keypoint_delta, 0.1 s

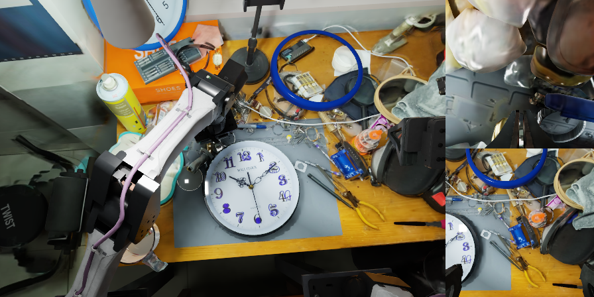R 319 449 156, -4 88 48, 100 1 7, 90. L -23 737 247, -1 100 -1, 94 2 33, 3. Camera 760, 0 96 28, 100 0 0

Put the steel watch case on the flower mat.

R500500500 L500507500514501506486500496
